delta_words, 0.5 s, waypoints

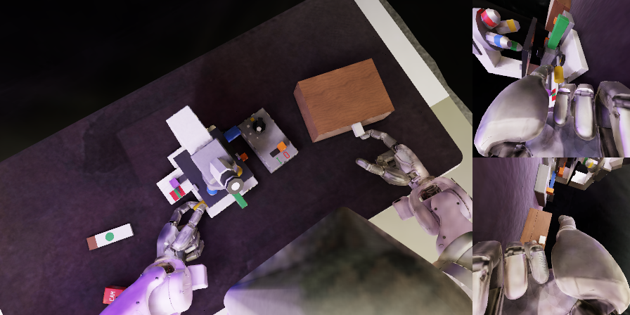R 307 891 196, -94 26 22, -33 -56 -76, 78, tips -66 -49 200, -64 -138 200, -28 -76 100, -9 -79 93, 9 -87 83. L -87 899 63, 69 19 70, -39 91 14, 35, tips -51 75 197, -50 119 198, -23 75 103, -3 77 97, 16 85 87. Camera 952, 0 98 20, 100 0 0

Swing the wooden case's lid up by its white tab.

R left 12 down 1 away 3 tipaway 0 open 2t500500500i500500500 L left 1 tipaway 0 close 29t504507497i503492497
